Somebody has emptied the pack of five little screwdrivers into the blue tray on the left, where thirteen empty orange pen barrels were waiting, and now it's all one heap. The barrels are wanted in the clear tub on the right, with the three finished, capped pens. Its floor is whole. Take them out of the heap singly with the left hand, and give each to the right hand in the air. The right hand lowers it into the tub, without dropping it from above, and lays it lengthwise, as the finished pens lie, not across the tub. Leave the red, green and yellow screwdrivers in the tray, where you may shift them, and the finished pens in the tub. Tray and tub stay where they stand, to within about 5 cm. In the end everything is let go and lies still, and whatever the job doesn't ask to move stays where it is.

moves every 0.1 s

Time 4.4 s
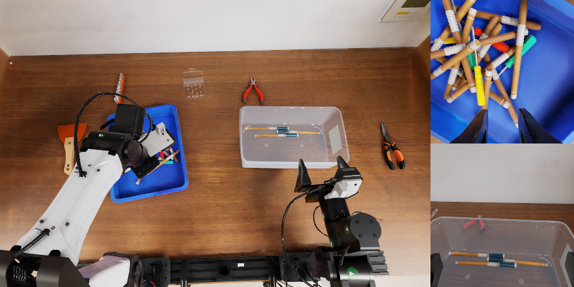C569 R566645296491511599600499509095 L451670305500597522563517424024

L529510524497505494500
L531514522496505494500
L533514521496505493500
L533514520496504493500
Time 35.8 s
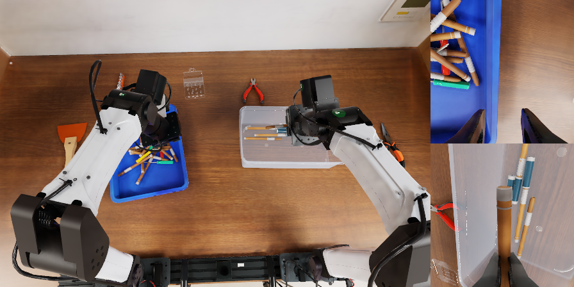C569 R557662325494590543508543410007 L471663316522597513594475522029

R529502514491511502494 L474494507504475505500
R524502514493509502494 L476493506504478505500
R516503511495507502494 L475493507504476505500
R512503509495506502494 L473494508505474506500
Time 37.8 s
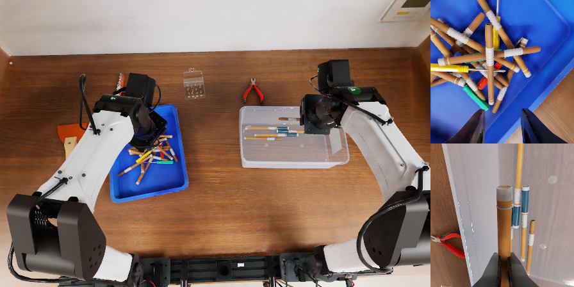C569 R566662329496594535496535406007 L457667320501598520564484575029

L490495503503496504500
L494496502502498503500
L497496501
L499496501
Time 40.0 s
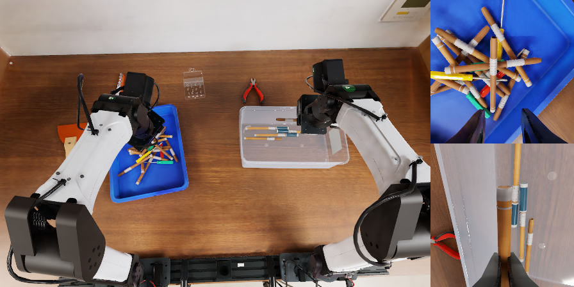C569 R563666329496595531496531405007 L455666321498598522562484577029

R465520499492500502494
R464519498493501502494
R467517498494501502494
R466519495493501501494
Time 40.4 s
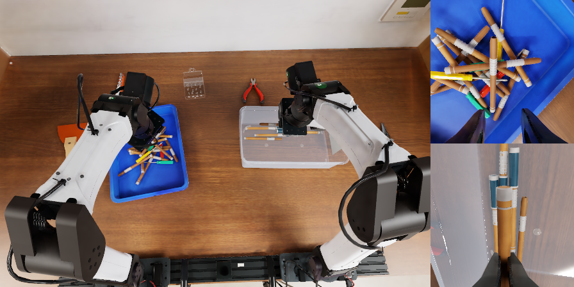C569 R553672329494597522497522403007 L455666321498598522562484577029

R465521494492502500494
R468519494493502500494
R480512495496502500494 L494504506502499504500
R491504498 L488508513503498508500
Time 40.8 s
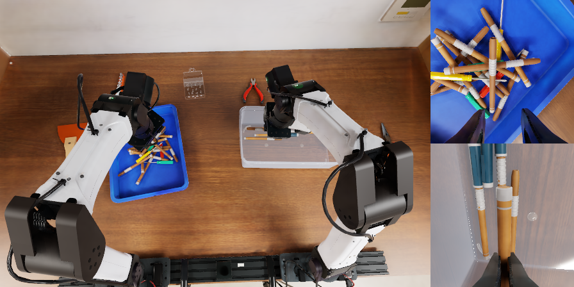C569 R545678328494598516497516401007 L455666321498597522562484577029

R495499499 L482512518504497512500
R496499499 L477517519503497515500
R497512496497500499494 L481531512497497512500
R497521494494500498494 L486538504492498510500
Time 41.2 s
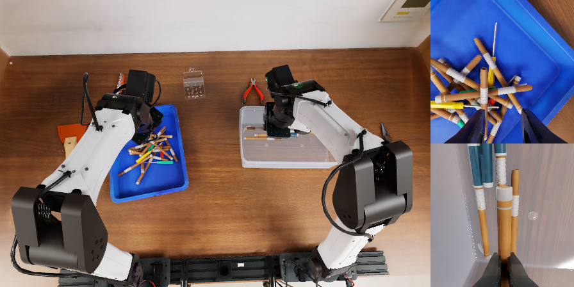C569 R545679328494599515496515401007 L451669327488595528562485577029

R498527491492500497494 L490540499490499507500
R498525492493500498494 L492536498491500505500
R498519494495500498494 L494531498493500504500
R499515494495500498494 L494528497493500504500
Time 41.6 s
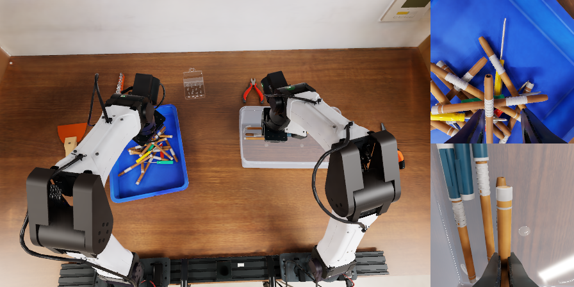C569 R545686326496600508496507400007 L450676328486596523562491578029

R499514494496500498494 L494526495493500504500
R498511495497500499494 L494525495493500504500
R498510496497500499494 L493524495493500504500
R499511495497499499494 L493524495493500504500
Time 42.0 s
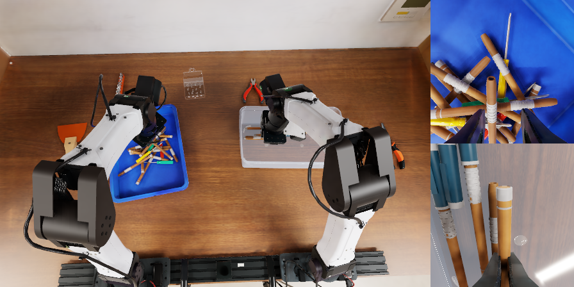C569 R545689325497600504496504400007 L450679327485597519562494578029

R499511495497499499494 L494524495493500504500
R498508496 L494521495494500504500
R498506496 L494517496495500503500
R498505497 L494514497496500503500
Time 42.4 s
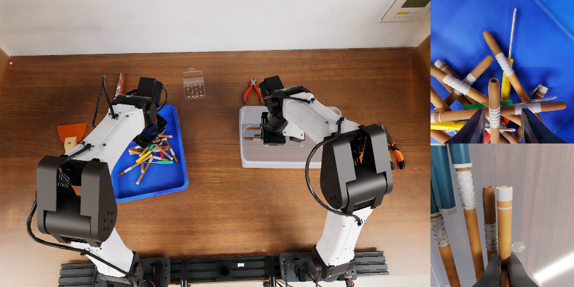C569 R545691325497600502496502400007 L450681327484597517562496579029

R498504497 L494514497496500503500
R498504496 L494514497496500503500
R498504496 L494514497497500503500
R498504496 L495511497497500503500
R499503496 L496507497
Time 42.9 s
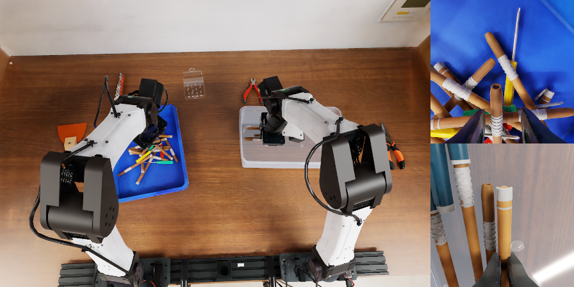C569 R544691324497600502496502400007 L449684327483597515562499578029

R500503497 L497505497
R501502497 L498503497
R501502497 L499502498
R501502497 L500502498
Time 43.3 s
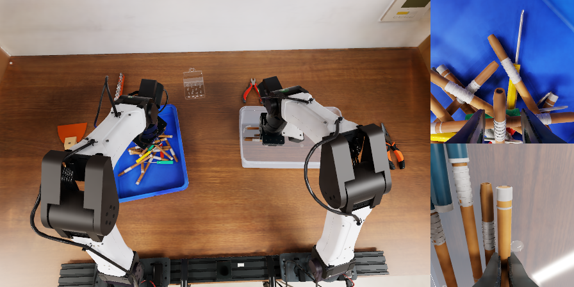C569 R544691324497600502497502400007 L448684326481597514562500579029

R501502497 L500502498
R501501498 L500502498
L500502498
L500502498
L500502498
L500502498
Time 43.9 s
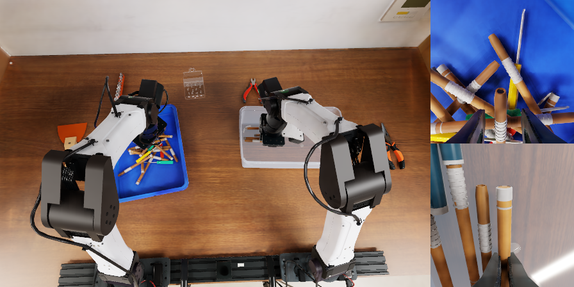C569 R545692323497600501497501400007 L448685326481597514562501578029

hold
hold
hold
hold
R500500500500500499514 L500500500500500500472
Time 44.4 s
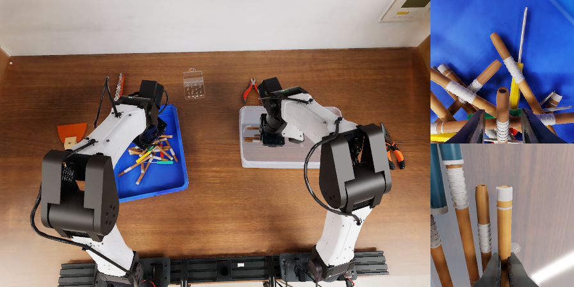C569 R545692323497600501497501400008 L448685326481597514562501578018

R500500500500500500512 L501500500500500499472
R500500501500500500508 L500500500500500500493
L501500500500500500494
L501500500500500500494
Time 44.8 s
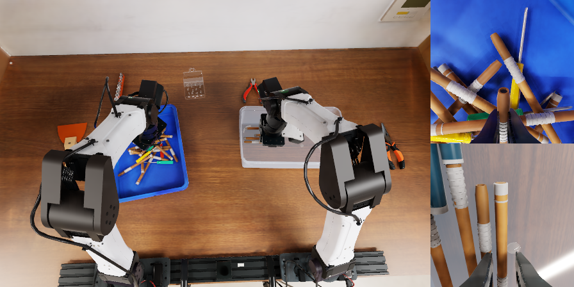C569 R544692323497600501497501400018 L448685326481597514562501579007

L501500500500500500494
R500495502502500500500 L501491501503500499494
R500491503503500500500 L501483502505500499494
R499479506506500501500 L504469503508503498494
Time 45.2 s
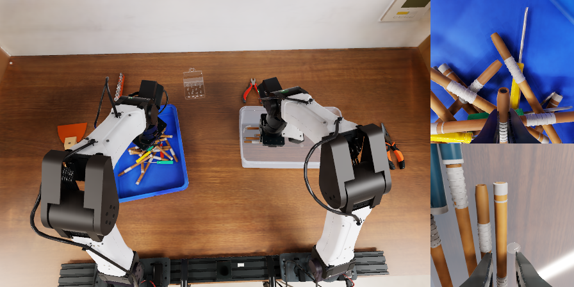C569 R544692323497600501497501400018 L448685326481597514562501579007

R498466509510500503500 L507456504511506497494
R497451512514501504500 L513454504511512495494
R497441513517501505500 L518462500508517494494
R498452509514500504500 L517476497503515495494
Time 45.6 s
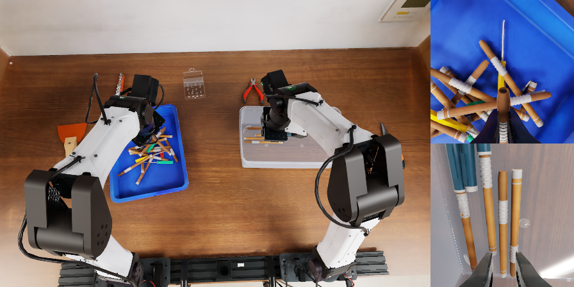C569 R544681327494599512496512401018 L450675327486596524569492572007

R498455506513500503500 L520483494501518495494
R498455503513500503500 L524483493500521495494
R498461502511500503500 L522483495501518495494
R494461500513497503500 L525481495502521494494
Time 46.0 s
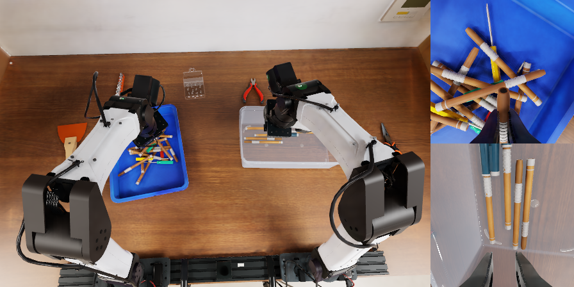C569 R543671328492597522496522403018 L453674325492597522579492561007

R490463497514495502500 L528480494501524494494
R484468492516492501500 L531478492501527493494
R481470489517490501500 L534476493501529492494
R480477485516487499506 L534474496502530492494
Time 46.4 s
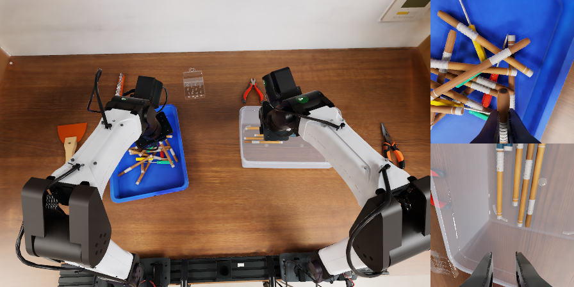C569 R538665326488593534502534406018 L458673322500598518589492544007

R479482483515486498506 L535472498503530491494
R479484482515486497506 L535469501505530491494
R479484482515486497500 L536469501505530490494
R480483483515486497500 L536469500505530490494
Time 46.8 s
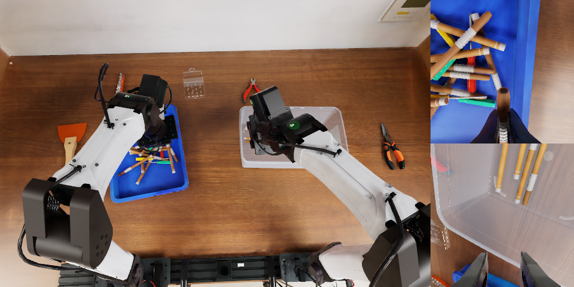C569 R528663320483588545519548414026 L466671318511599512598487516007

R480483483516486498500 L536470500504530490494
R480484483516486498506 L536472500504530490494
R480484483515486497506 L536475500503530490494
R480484483515486497505 L536479498502530491494
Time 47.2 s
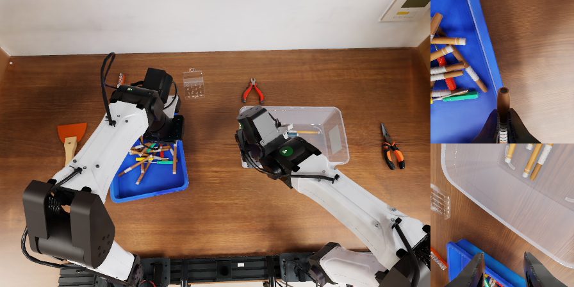C569 R520661314477581553532558425032 L473665317520598507598481489007

R480484484516486497500 L536481497501530491494
R480484483516486497505 L536481497501530491494
R480485483516486497500 L535480498501530490494
R480485483516487497500 L535480497501530490494
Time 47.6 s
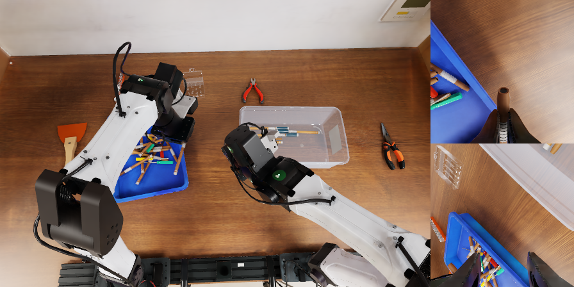C569 R512660309470575559543566439036 L479663315525597498591476466007

R481485483516487497500 L535480497502530490494
R481485484516487497505 L536480496502530489494
R481484484516487498505 L535480496501530489494
R481485485516487498505 L534481496501529489494
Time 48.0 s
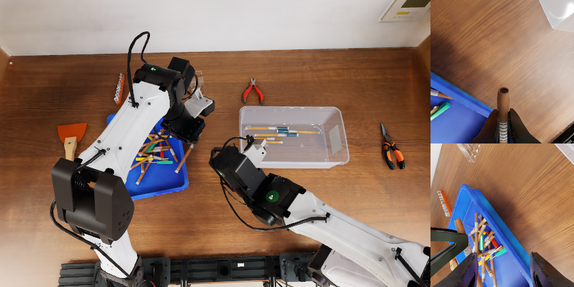C569 R502658303461566564554573458041 L487660313528595485575469441007

R481486486515488498500 L534482496502528489494
R483489493514490499500 L530483497502523490494
R483491499513493500500 L525484498502518491494
R486497506510496501500 L519486499502511492494
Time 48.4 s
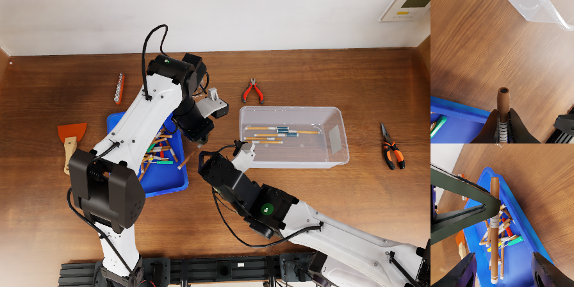C569 R495655301453556568556579474043 L493658312528593478559465427007

R489504509507498500500 L515488500502507493494
R493507510505500500500 L513488500502504494494
R495504510504501500500 L513489499501503494494
R497502509504501501500 L513489499501502495494
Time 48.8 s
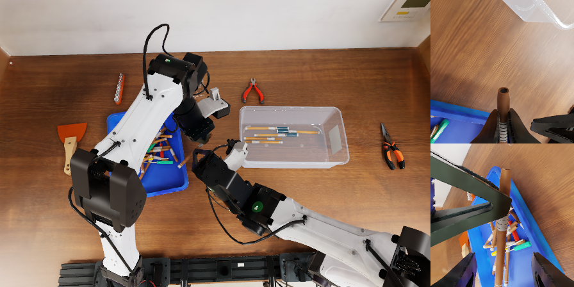C569 R491657304451552570555581478043 L493658312529593478556465425007

R497500509504501501500 L512489499501502495494
R498500509503501501500 L510491499501501495494
R499501508 L506495499500501497494
R499499508503501501500 L503496500
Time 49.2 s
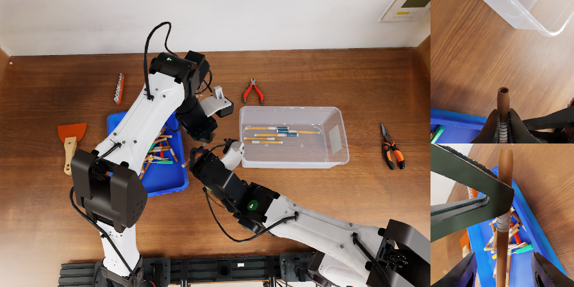C569 R489659305451550571554582479043 L496656311532592478554463424007

R498497509503501502500 L502497500
R499497508503501501500
R502497506
R502495506
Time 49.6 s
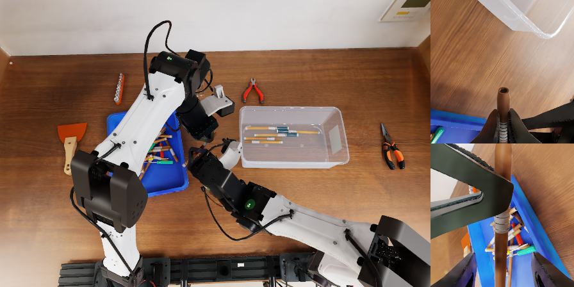C569 R488660306451550571553582480043 L496655311533592478553463424007

R503494506
R502494506
R502494506
R502495504
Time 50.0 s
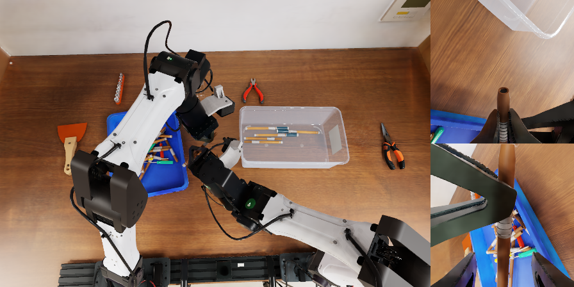C569 R488659307451549572553582480043 L496655311533592478553463424007

R501496503
R500496502
R500496501
R500497500
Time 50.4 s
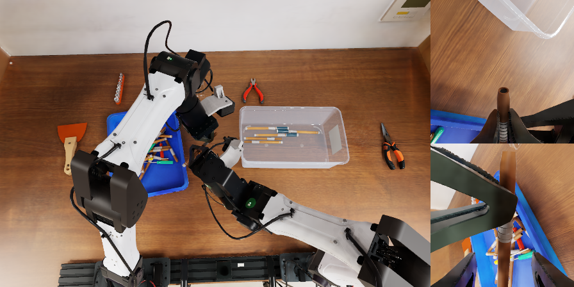C569 R489659308451548573553582481043 L496655311533592478553463424007

R500497500
R500497500
R500497500
R500497500
R500497500
R500497500
R500497500
R499497500
R500498500
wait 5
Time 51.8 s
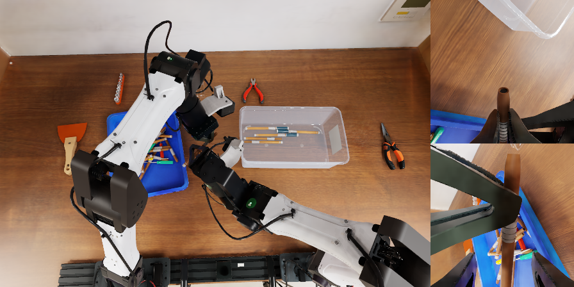C569 R489658308451548573553583481043 L496655311533592478553463424007

R499500500500500501460
R499500500500500501460
R500501500499500500481
R499499500500500500493
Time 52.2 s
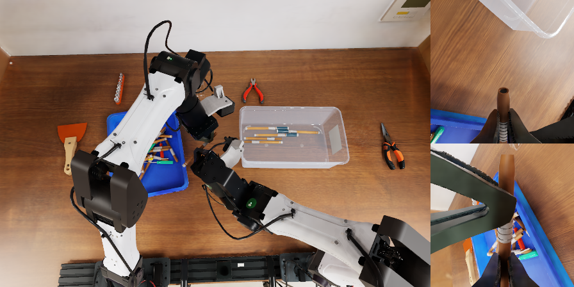C569 R489659307451548573553583480008 L496655311532592478553463424007

R499498500500500500493
R499498500500500500493
R499498500 L500501500500499500518
R499498500 L500501500500499500518
R498498501 L499501499500500500512
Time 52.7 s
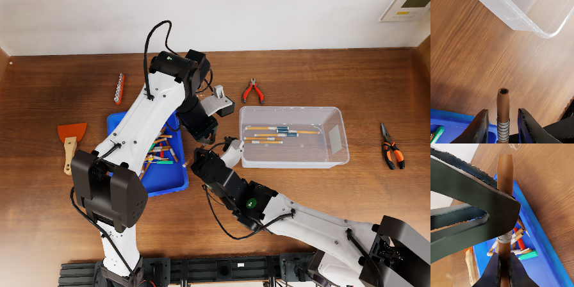C569 R489659307451548573553583480007 L496655311532592478553463424024

R499498501
R499498501
hold
L496492502503498499500
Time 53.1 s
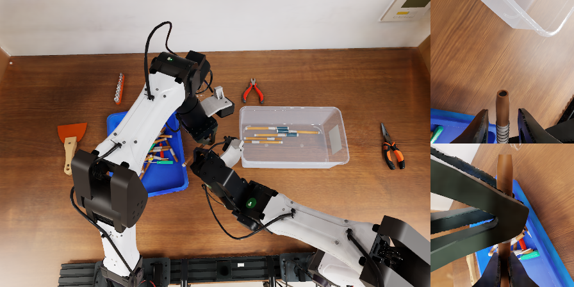C569 R489658308451548573552583481007 L496656311532592477554463424024

L492483505505497498500
R505501501499501500493 L478482510508494500500
R511501503497503500493 L466481514510492503500
R511501503497503501493 L468482513510493503500
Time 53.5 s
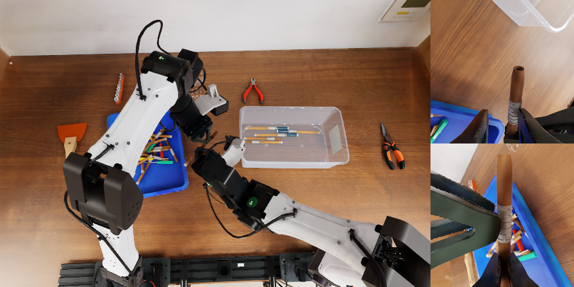C569 R491658308453549573553582479007 L491654313532593481557465426024

R517501505495506502493 L465491514509493506500
R523503506492508502493 L461501513506492508500
R528503507491509503493 L456507514505491510500
R520500505493507504493 L463503512505493508500
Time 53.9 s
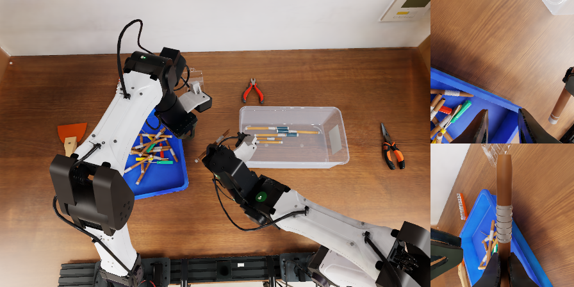C569 R498659310459554573553579471007 L482657316526595486564471429024

R520500505492507505493 L463502512506493508505
R523503505490508504493 L461503513506493509505
R528501508490510505493 L455505513505492510500
R519498507493508506493 L463502511505494509500
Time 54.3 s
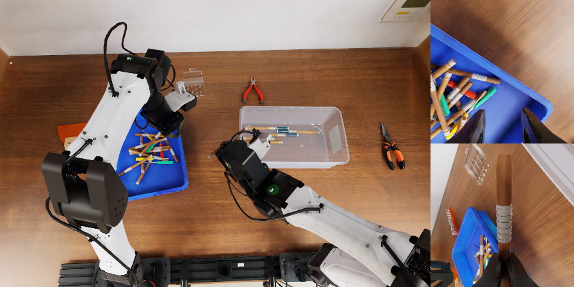C569 R509660312467561572549576458007 L470661320518598489573479434028

R519498507492508506493 L463504511505494509500
R523501506490509505493 L461506512505493510500
R529501508489511505493 L454509513504492511500
R517499506493508506493 L464505510503494509500
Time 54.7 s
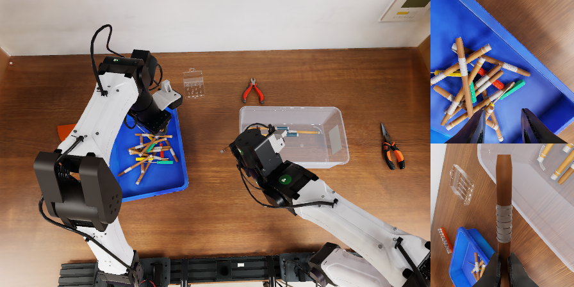C569 R518660314474568569543572446007 L459664323510599493578488439028

R519499507492508506493 L471505508502495507500
R527501507489510505493 L476507507502496506500
R528501509490510505493 L478507507501497505500
R528499510491511506493 L483506504500497504500
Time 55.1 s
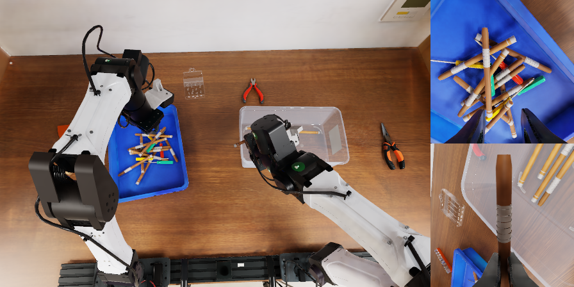C569 R529661317480574564535566434007 L454666325506600495581493442028

R530501509489511506493 L489504503500498503500
R528502508490511505493 L492503503
R527504510489511505493 L493503503
R530508510487511504493 L493503503
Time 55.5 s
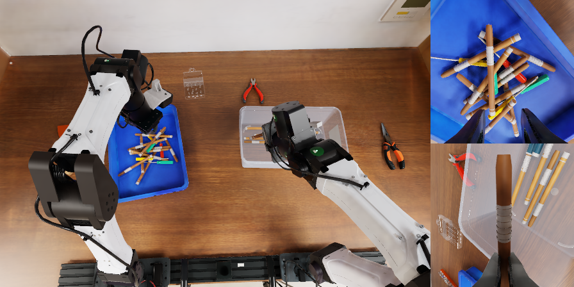C569 R541659319487580559524560424007 L453666325505600495581493442028

R528510510488510504493 L493503503
R528510509488511504493 L494502503
R529510509487511504493 L496501502
R527510510488511504493 L498500502
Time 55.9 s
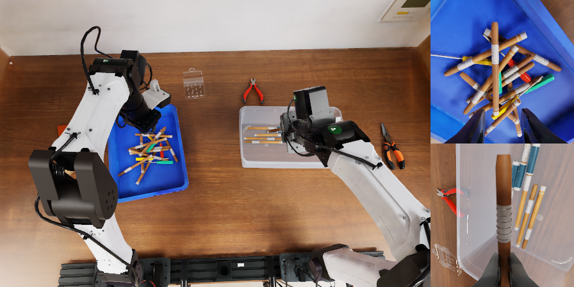C569 R553659322493586550513550415007 L451667325504600495582494443028

R523511509490509504493
R519511507491508504493
R516511505491507503493
R513510504492506503493
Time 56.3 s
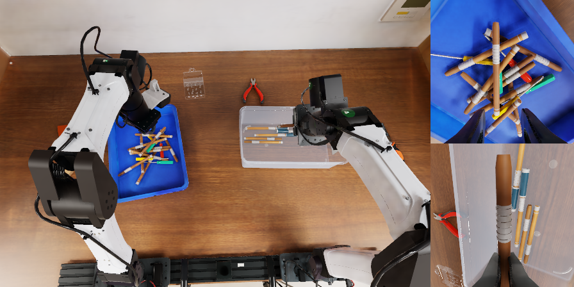C569 R560660324495590544505544411007 L451667325504600495582494443028

R510510504493505503493
R508510503494504503493
R506511503494504502493
R505511502494503502493
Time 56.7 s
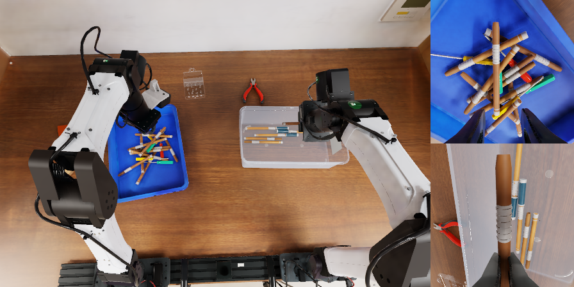C569 R564660325497591540501541409007 L451667325504600495582494443028

R506511502494504502493
R507511502494504502493
R504511501495503502493
R501511501496502502493
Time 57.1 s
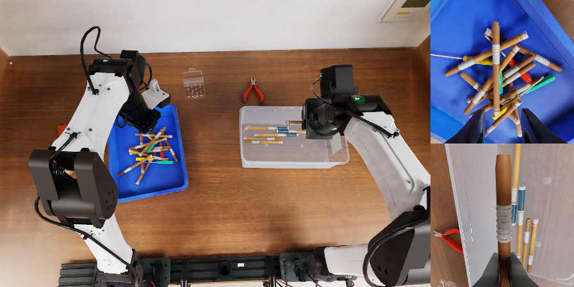C569 R566660325498592538499538408007 L451667325504600495582494443028

R499511499497501502493
R498511499497501502493
R498511499497501502493
R498511499497501502493
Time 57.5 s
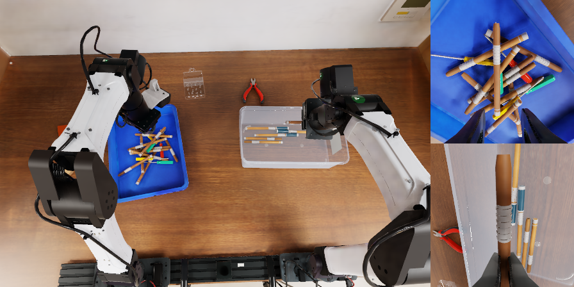C569 R566660325497593538498538407007 L451667326504600495582494443028

R499510499497501502493
R499507499498501502493
R500504499
R500503499
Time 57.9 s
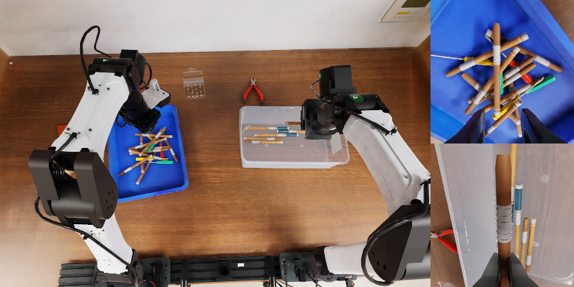C569 R566662325496593536497536407007 L451666326504600495582494443028

R500503499
R500503499
R500503498
R500503498
R500502498
R500502498
R500502498
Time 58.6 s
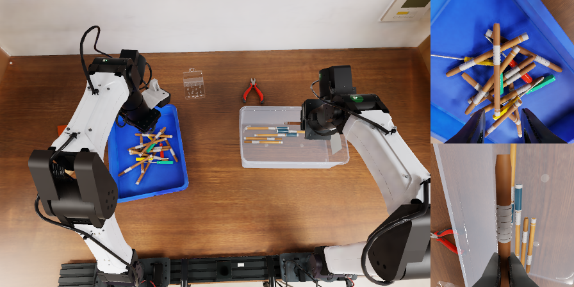C569 R566662325496593536497536407007 L451666326504600495582494443028

hold
hold
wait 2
R500515499495500499493
R500530498490500499493
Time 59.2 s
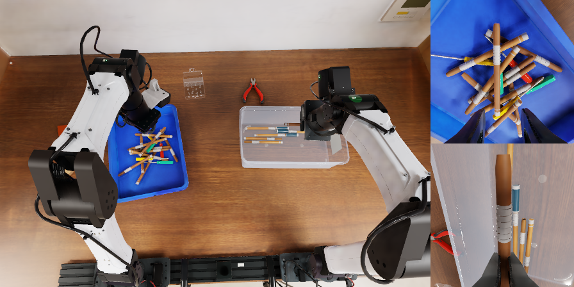C569 R566665325496594533497533406007 L451666326504600495582494443028

R500535498489500499493
R501535496488500499493 L502513507500501499500
R501533495489500499493 L504526514500501498500
R501532494489500499493 L505533515
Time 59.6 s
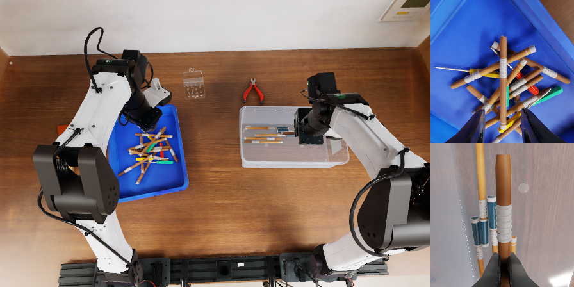C569 R566678323496598519497519402007 L452671330504600497582495442028

R501529493490500499493 L504533506495501498500
R501525494491500499493 L503528500495500498500
R501522494492500499493 L503523498495500498500
R501518495494500499493 L503520496495500498500
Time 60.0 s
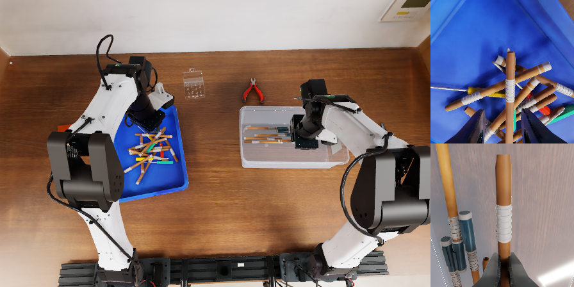C569 R566686321497599510497510401007 L452679332504600494581494442028

R501513496495500499493 L503519494494500498500
R501510497496500499493 L503516494495500498500
R501510497496500499493 L504513494496500498500
R501509497497500499493 L504511494496500498500
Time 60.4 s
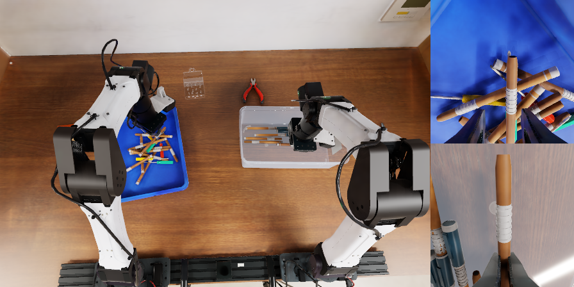C569 R566690319497600505497505400007 L452684331503599490581492442028

R501508497497500499493 L503512493495500498500
R501508497497500499493 L503513492495500498500
R501508497497500499493 L503511493495500498500
R501505498 L504507494497500498500
